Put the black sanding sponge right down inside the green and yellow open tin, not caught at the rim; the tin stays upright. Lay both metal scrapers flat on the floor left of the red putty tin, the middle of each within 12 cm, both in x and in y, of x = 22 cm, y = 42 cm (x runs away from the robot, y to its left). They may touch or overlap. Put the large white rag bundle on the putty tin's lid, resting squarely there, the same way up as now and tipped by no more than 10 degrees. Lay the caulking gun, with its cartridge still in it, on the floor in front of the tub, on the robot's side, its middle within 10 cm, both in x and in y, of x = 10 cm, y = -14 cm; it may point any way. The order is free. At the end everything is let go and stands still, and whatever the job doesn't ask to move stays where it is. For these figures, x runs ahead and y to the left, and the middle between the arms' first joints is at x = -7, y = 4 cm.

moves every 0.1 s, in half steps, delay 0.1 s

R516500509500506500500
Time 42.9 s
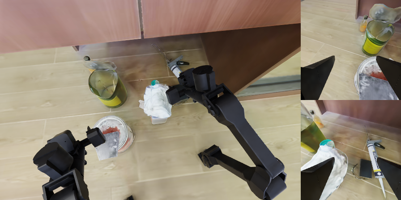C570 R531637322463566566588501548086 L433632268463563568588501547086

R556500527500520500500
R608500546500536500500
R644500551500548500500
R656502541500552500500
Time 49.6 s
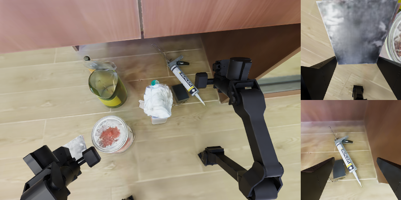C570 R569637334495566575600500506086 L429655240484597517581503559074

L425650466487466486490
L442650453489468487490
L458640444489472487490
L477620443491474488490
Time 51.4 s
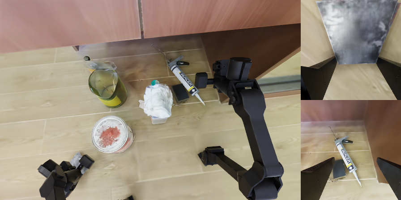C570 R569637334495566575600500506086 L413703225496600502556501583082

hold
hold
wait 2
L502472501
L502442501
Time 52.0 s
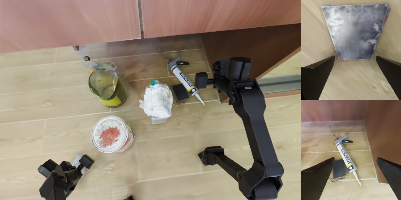C570 R569637334495566575600500506086 L413702225496600502556501583086

L506410506503500506500
L513394510506500513500
L517386514509500517500
L521386516509498517500
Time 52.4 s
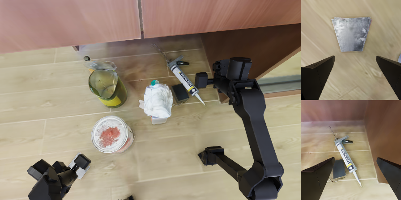C570 R569637334495566575600500506086 L415685227491599505557501582086

L521386516508498518500
L522386517510498519500
L522386517510500519500
L522386517510500519500
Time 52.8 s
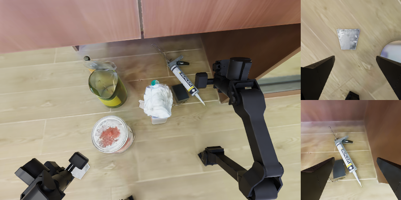C570 R569637334495566575600500506086 L419662230478597511555504583086

L521388516508498518500
L520388518510498519500
L517404514509500517500
L516422512506500513500
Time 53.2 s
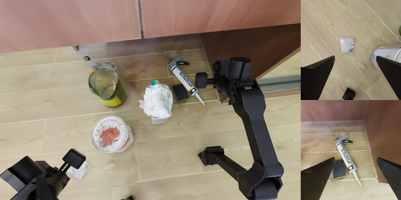C570 R569637334495566575600500506086 L423639234465592516554506584086

L506458506503498506500
L501488503
hold
hold
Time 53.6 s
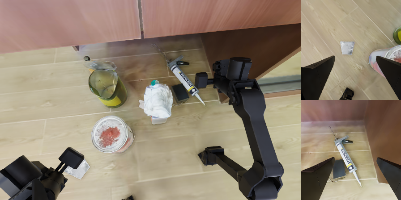C570 R569637334495566575600500506086 L424632235461590518553506584086

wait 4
L502500508500502500500
L506500526501508503500
L509498553502516504500
L518496582504524505500
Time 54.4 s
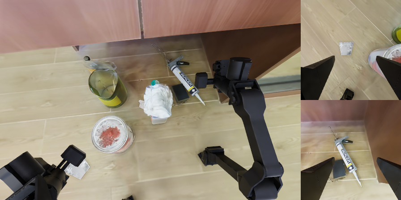C570 R569637334495566575600500506086 L425632238461590520557506582086

L533498607505532503500
L551498624507536504500
L573500639509540505500
L597504644509544505500
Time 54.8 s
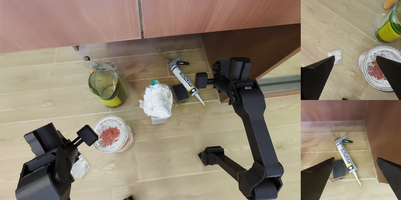C570 R569637334495566575600500506086 L435632264466588534576505565086

L621506643510546503500
L643508636511546502500
L665510623511546502500
L676512603512546500500
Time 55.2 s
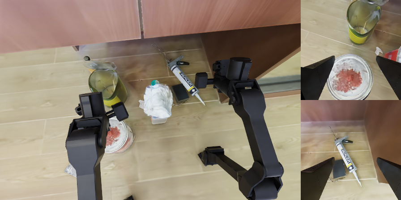C570 R569637334495566575600500506086 L459634288476585547591503541086

L679514582512544500500
L673514560510538499500
L659516541508532498500
L633512526505528499500
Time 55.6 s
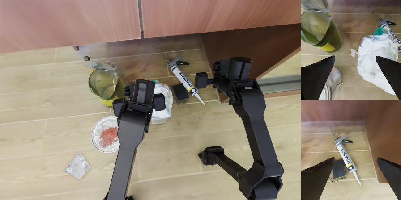C570 R569637334495566575600500506086 L494637303492581558599501513086

L600510514505520499500
L561504507503512499500
L521502503
hold
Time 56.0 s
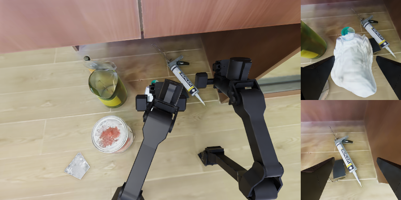C570 R569637334495566575600500506086 L512640306500580560600500500086

hold
hold
hold
L502512501
L501542503
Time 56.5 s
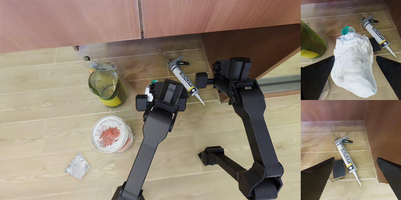C570 R569637334495566575600500506086 L512640306500580560600500500086

L501566503500498500500
L499560502
L501528498
L501510498
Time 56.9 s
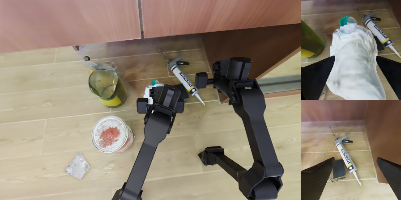C570 R569637334495566575600500506086 L512649306499579561600500501086

L498504499
L500504500
L501506498
L501506498
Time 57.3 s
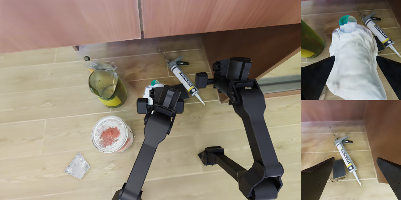C570 R569637334495566575600500506086 L512649306499579561600500501086

L500506500
L500504500
L498504499
hold
L500504500
L500504500
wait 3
L500506500
L500504500500500500460
L501502498500500500460
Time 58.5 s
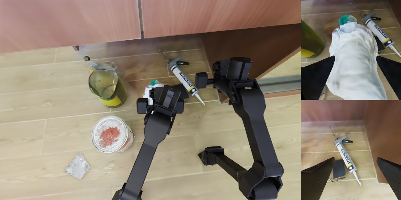C570 R569637334495566575600500506086 L512649306499579561600500501079

L501504498500500500460
L500498500500500500460
L499496502501500498460
L499494502503500499469
